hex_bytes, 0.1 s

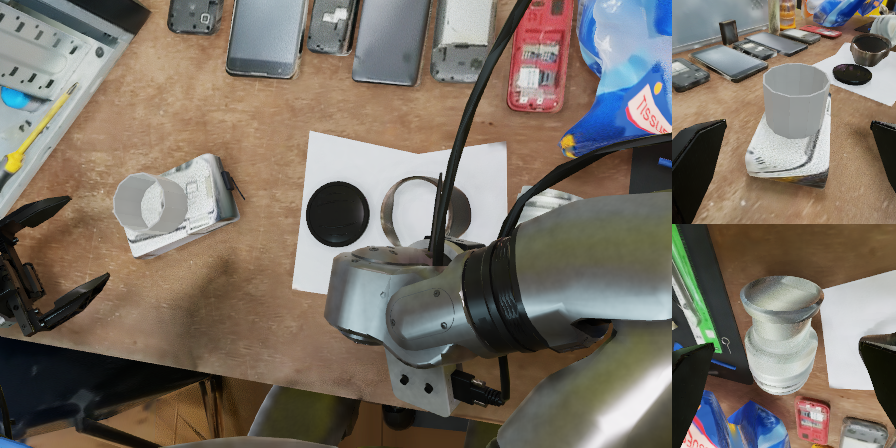R -67 623 1, 36 93 5, -91 34 23, 82. L -455 626 35, 84 18 51, 52 -1 -85, 82. Camera 709, -31 95 7, 95 31 0

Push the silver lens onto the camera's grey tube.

7EF7F58BA8227FA7FE000800800800800800800000
